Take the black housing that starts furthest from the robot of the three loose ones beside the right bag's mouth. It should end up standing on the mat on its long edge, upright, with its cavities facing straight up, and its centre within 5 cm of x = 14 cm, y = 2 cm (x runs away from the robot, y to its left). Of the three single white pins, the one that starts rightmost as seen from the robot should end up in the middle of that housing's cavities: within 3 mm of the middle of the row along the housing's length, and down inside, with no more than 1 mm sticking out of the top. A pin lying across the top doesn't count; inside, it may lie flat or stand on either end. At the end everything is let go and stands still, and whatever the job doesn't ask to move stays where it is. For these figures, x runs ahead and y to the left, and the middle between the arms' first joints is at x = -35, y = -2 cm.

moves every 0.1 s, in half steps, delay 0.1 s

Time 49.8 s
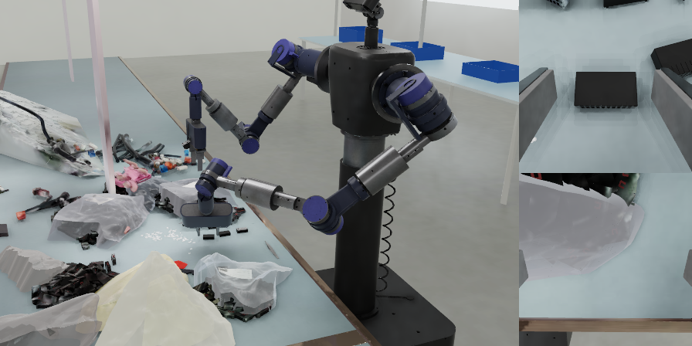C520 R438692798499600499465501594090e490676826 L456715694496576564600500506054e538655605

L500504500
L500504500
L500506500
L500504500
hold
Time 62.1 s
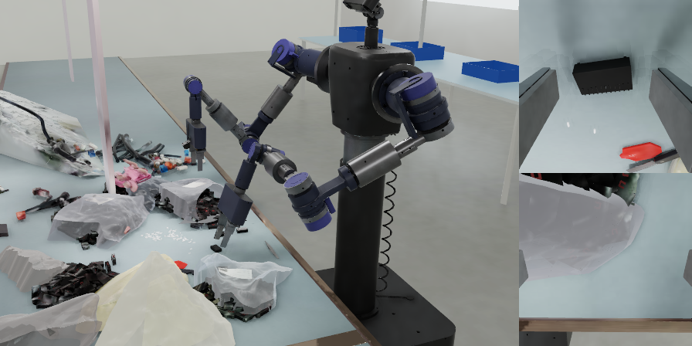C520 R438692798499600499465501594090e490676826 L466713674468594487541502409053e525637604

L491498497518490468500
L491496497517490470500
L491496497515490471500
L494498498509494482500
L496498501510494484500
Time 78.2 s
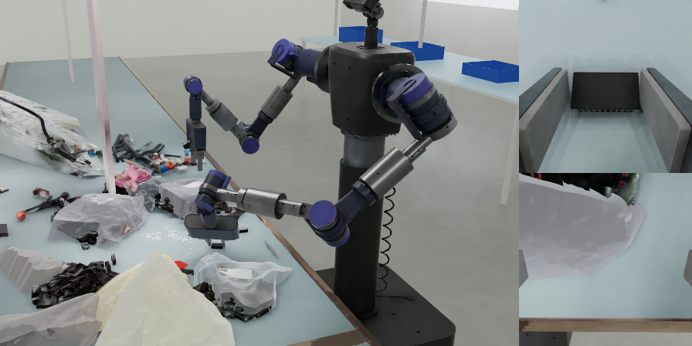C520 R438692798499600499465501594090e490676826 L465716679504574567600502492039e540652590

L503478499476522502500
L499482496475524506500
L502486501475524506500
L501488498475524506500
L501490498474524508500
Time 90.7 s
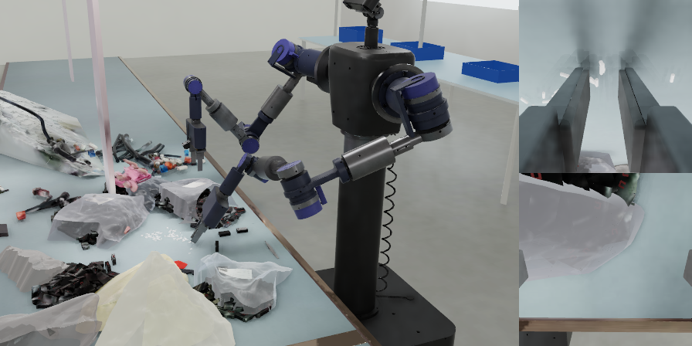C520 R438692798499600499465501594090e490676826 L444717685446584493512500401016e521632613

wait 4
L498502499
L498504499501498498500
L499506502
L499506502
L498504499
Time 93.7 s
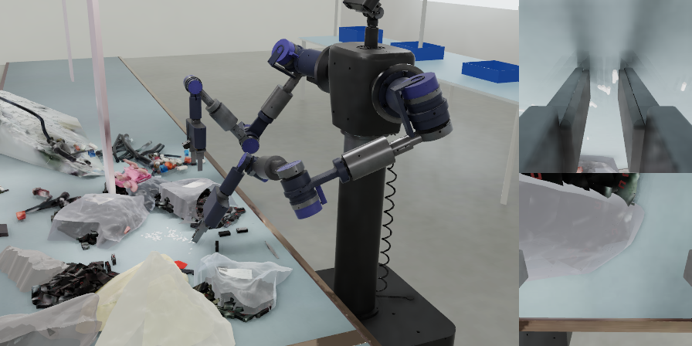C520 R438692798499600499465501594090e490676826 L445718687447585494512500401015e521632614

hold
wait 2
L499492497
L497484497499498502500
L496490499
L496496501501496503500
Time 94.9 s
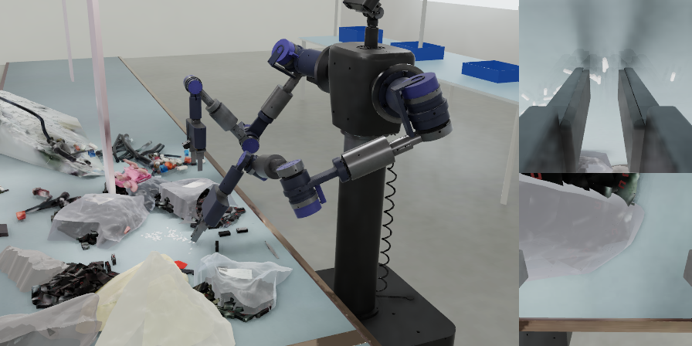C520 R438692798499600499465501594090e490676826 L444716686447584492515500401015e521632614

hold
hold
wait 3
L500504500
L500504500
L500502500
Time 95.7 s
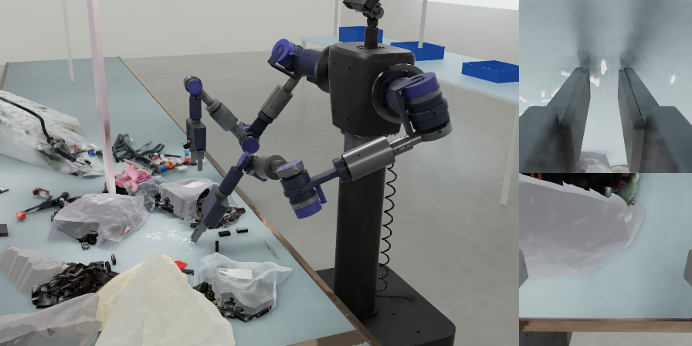C520 R438692798499600499465501594090e490676826 L444717686447584492515500401015e521632614

L499504502
L499506502
hold
hold
hold
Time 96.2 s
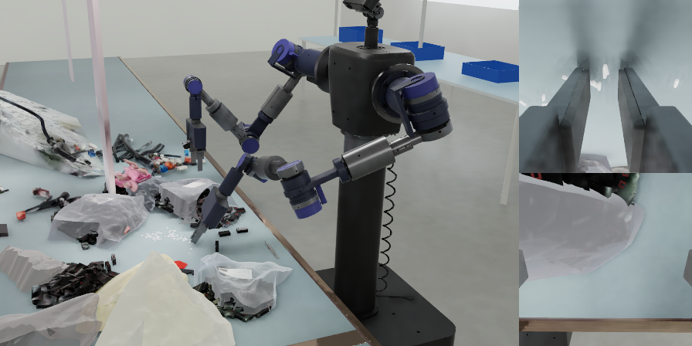C520 R438692798499600499465501594090e490676826 L444718686447584492515500401015e521632614

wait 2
L500500500500500500495
L500500500500500500495
L501500498500500500495
L500500500500500500495
L500500500500500500495
hold
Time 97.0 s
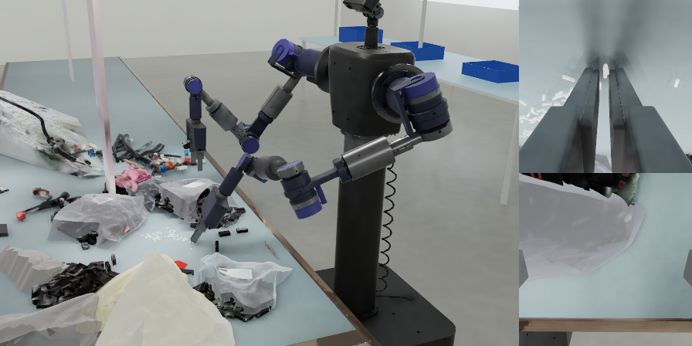C520 R438692798499600499465501594090e490676826 L444718686446584492515500401004e521632615

hold
hold
hold
L500500500500500500507
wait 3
L500488500499500504500
L498478499497500508500
L498474499498500518500
L498472499496500530500
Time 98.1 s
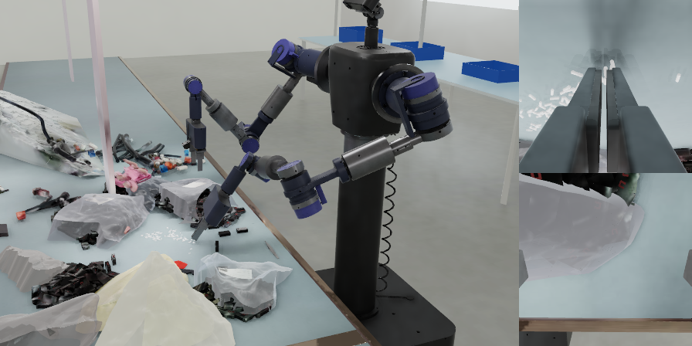C520 R438692798499600499465501594090e490676826 L444715688442581492515501401002e521633614

L496472499494500534500
L498476499494502534500
L500488500531470526500
L502498501569438514500
L503502499579432511500
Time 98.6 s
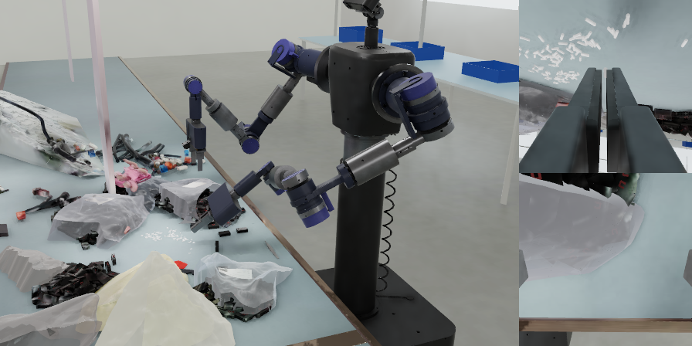C520 R438692798499600499465501594090e490676826 L443709687424564489531521407002e526640613

L501504496579434511500
L504504501579434511500
L502504501579432511500
L503504503579434511500
L504504501579434511500
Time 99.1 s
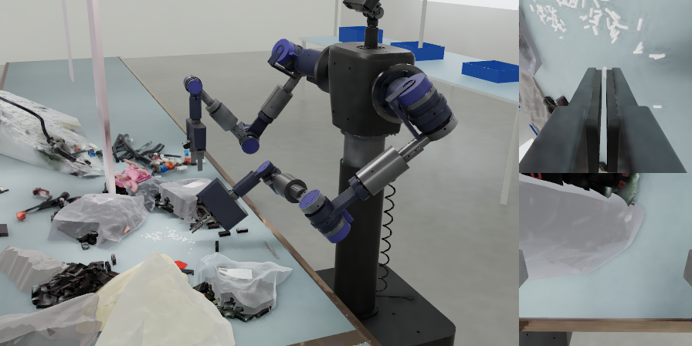C520 R438692798499600499465501594090e490676826 L443709686424564488565574484002e537656615

L502504501543464505500
L502502501508494501500
hold
hold
hold
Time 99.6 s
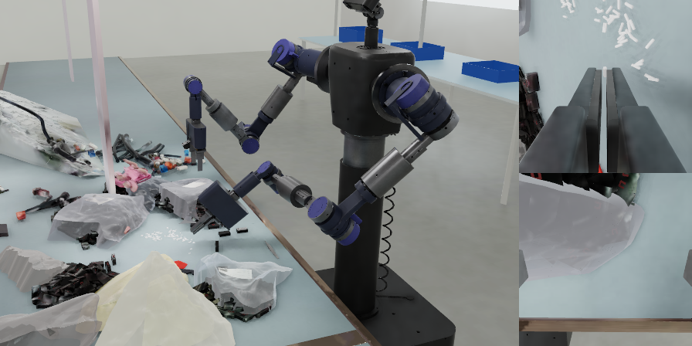C520 R438692798499600499465501594090e490676826 L443709686425565488562576518002e544662618

hold
L503502503502498501500e504504501
L514504509513492500500e514514503
L526504516527486501500e532526501
L536506517539480503500e546538502
L543508516546472502500e558544504
L546508508552466502500e569548508
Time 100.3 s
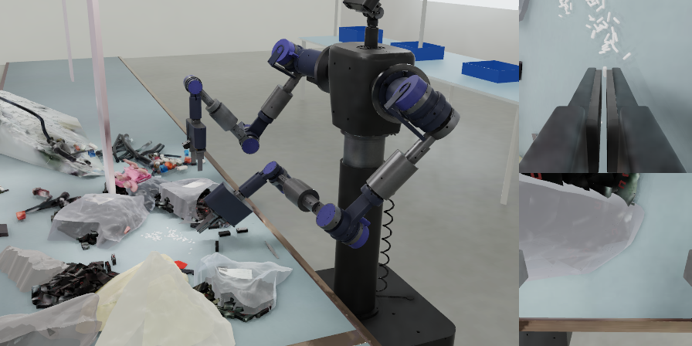C520 R438692798499600499465501594090e490676826 L449710689424565493556570545002e551668618

L549504499556460503500e580550508
L550504486557456501500e585546507
L546504474557454501500e588542508
L543504462554454503500e591538507
L542506454548456502500e586532508
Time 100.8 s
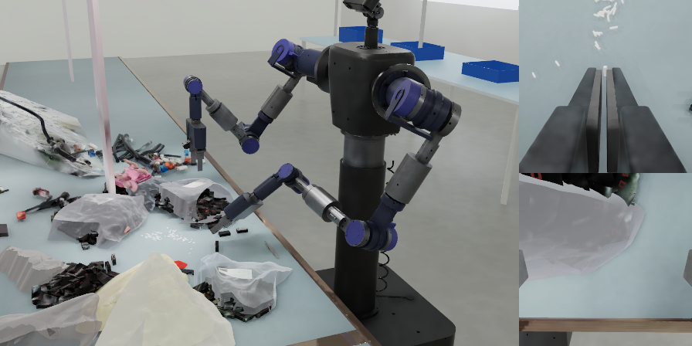C520 R438692798499600499465501594090e490676826 L461710685424565498525532591002e572679620

L537506450540458502500e576524508
L531506454533464501500e563516508
L522504463523474502500e549512505
L514504478513486500500e528506504
L507502492504496499500e513502500
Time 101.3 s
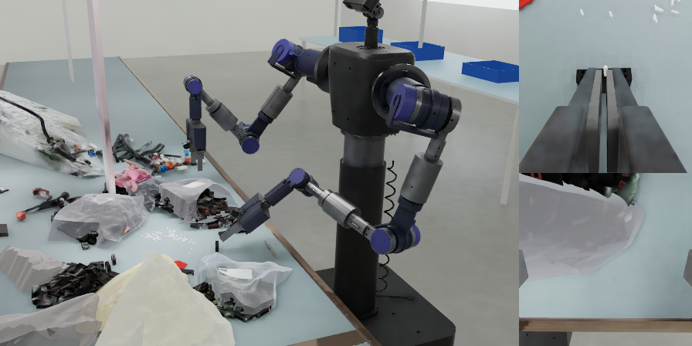C520 R438692798499600499465501594090e490676826 L468710674424565493493502600002e589685622

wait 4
L498502499
L496502501
L497502501
L497504501
L496504501e482496485
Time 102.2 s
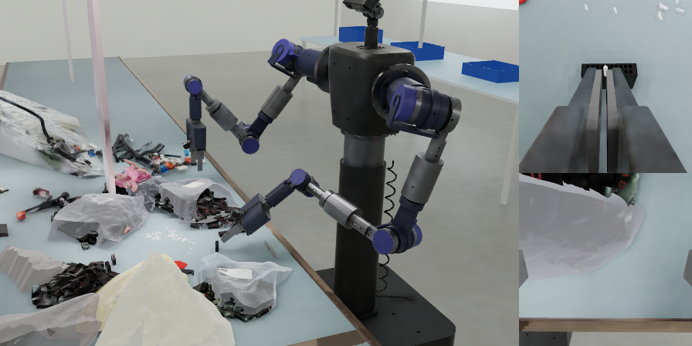C520 R438692798499600499465501594090e490676826 L469711674424565494492500600002e590685622

L496502501e479496482
L496502501
L496504499
L496504501500498500500
L496504501
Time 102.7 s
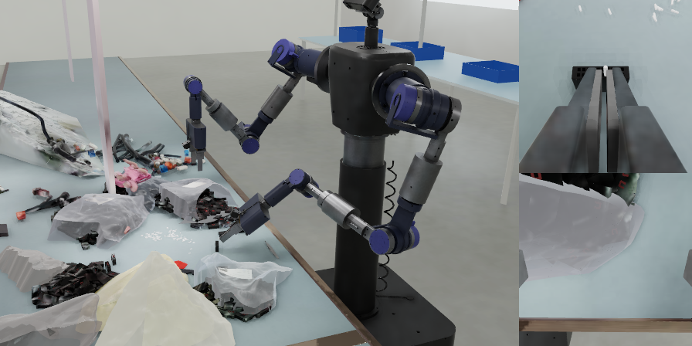C520 R438692798499600499465501594090e490676826 L468711675424565494492500600002e587684620

L497504501e486496486
L497502501e485496484
hold
hold
hold
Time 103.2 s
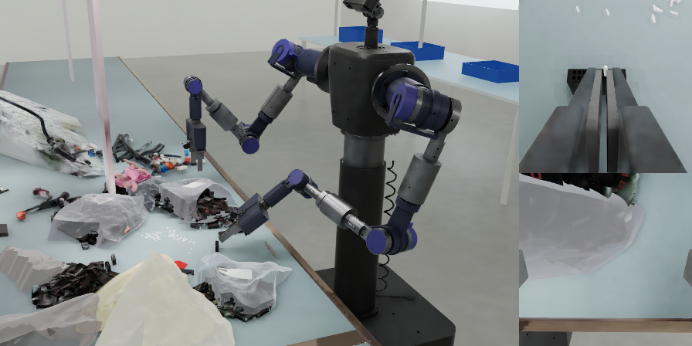C520 R438692798499600499465501594090e490676826 L467712676424565494491499600002e585684619

hold
L499502497500500500509
L497504497
L497502497
hold
L499502497
L497504497498500499500
L497504497e486496491
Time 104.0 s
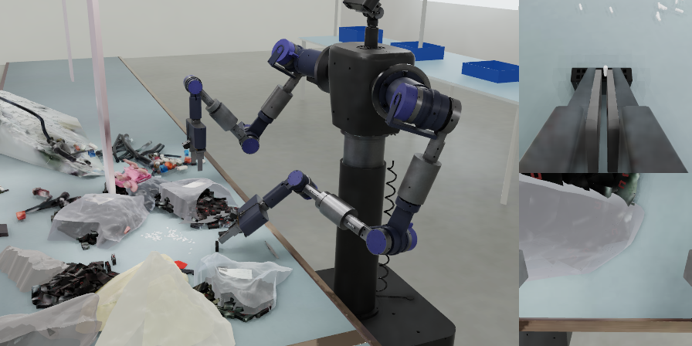C520 R438692798499600499465501594090e490676826 L467712675424565493491500600003e585684618

Le487496489
L499500497
L497502497497500501500
L497504497
hold
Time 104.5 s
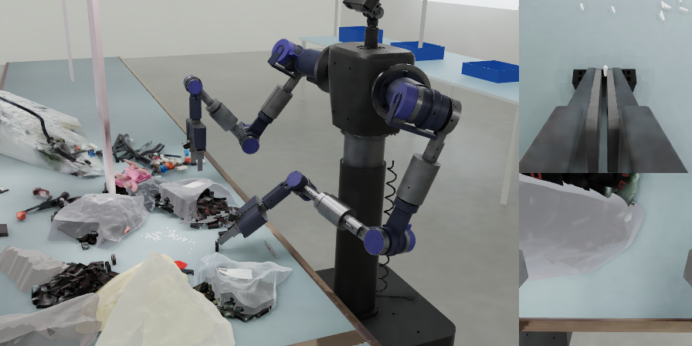C520 R438692798499600499465501594090e490676826 L466713674424565493491501600003e583683617

hold
hold
hold
hold
L498498499
L498496499
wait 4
L500498500498500499514
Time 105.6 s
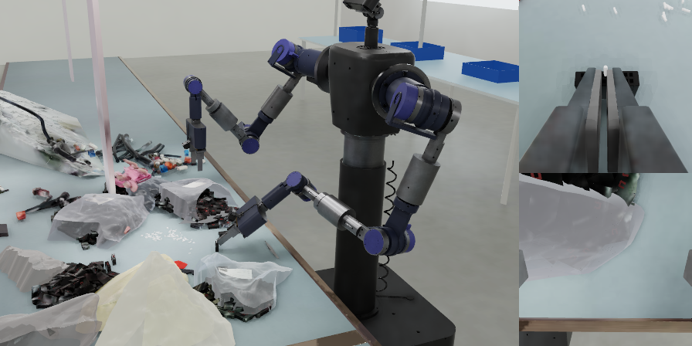C520 R438692798499600499465501594090e490676826 L466713674424565492491501600003e583683617

L498500499498500499508
hold
hold
hold
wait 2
L502490501500500500534
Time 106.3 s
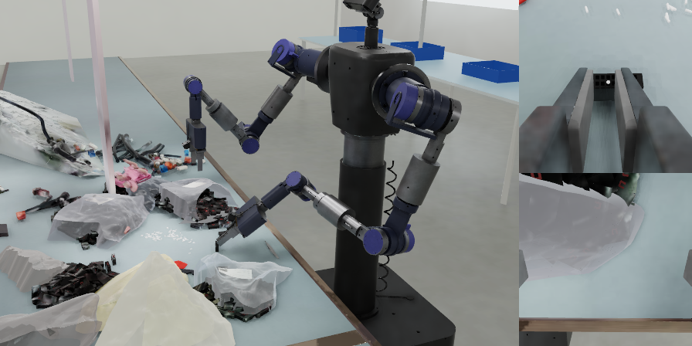C520 R438692798499600499465501594090e490676826 L466713673424565492491502600012e582683617

L502478501500500500534
L504476501500500500516
L506476500
L506478500
L508478501
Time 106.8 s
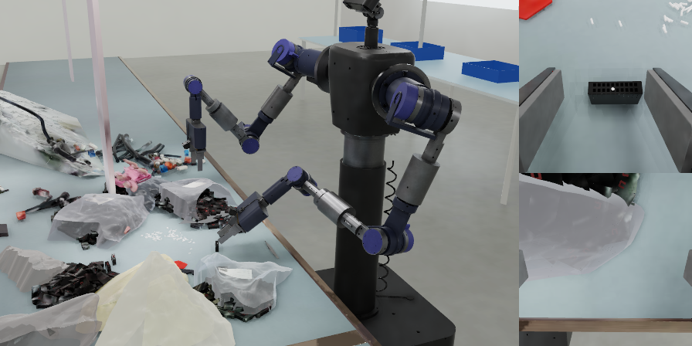C520 R438692798499600499465501594090e490676826 L467708673424565491491503600046e582683617

L508476501
L508478501e489496494
L508478503e488496493
L508476503
L504488499
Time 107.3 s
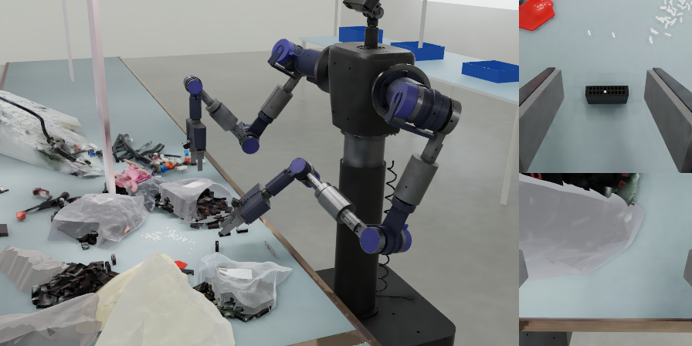C520 R438692798499600499465501594090e490676826 L469701674424565492491502600046e580682617

hold
hold
hold
hold
hold
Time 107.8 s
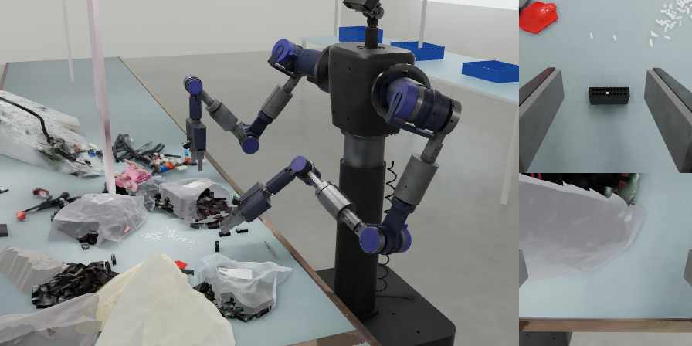C520 R438692798499600499465501594090e490676826 L469700674424565492491502600046e580682617

hold
hold
hold
hold
hold
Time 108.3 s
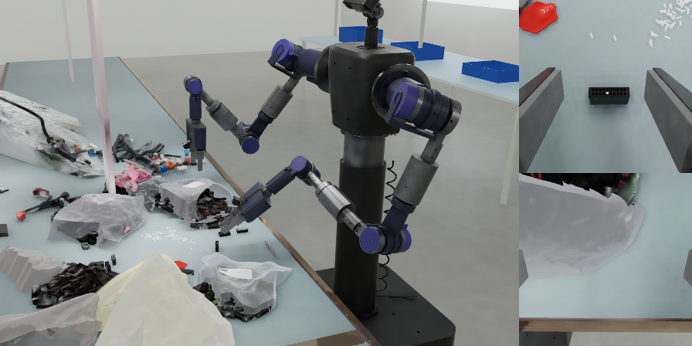C520 R438692798499600499465501594090e490676826 L469700674424565492491502600046e580682617

hold
hold
hold
hold
hold
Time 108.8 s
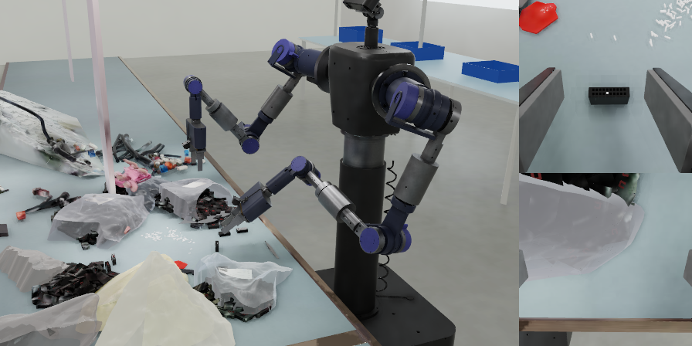C520 R438692798499600499465501594090e490676826 L469700674424565492491502600046e580682617

done
